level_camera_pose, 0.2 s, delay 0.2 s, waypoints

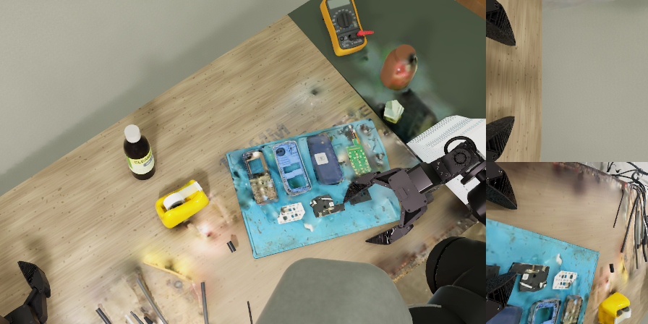R 231 968 321, -70 66 -27, -45 -12 88, 86. L -454 887 192, -59 30 75, 79 0 62, 92. Camera 975, 0 90 43, 100 0 0
R558742330430566473455488588086 L386722298441530575579500562092

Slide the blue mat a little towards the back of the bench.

R557742336430567473455489589084
